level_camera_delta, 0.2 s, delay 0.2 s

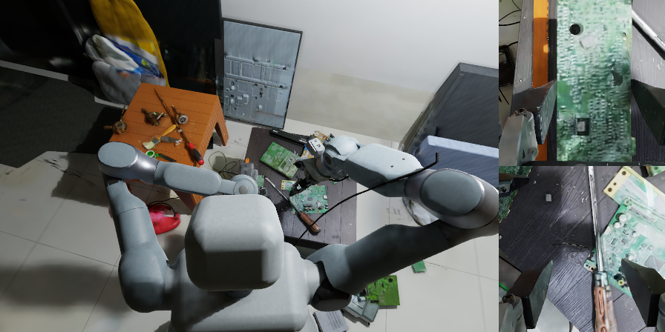R 187 981 466, -28 96 3, 81 22 55, 59. L 34 1045 491, 16 90 40, 99 -13 -10, 61. Camera 1100, 1 86 51, 100 -1 0

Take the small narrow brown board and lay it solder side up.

R544524439502489470487 L503536496502499514459
